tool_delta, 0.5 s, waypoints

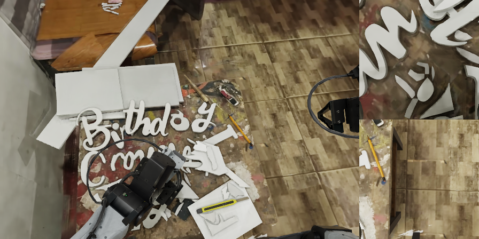R 368 488 253, -10 88 47, 98 1 17, 98. L -49 706 162, 19 86 47, 80 14 -58, 83. Camera 800, 0 90 43, 100 0 0

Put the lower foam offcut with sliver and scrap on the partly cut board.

R500500500500500500500 L575520534460493571499
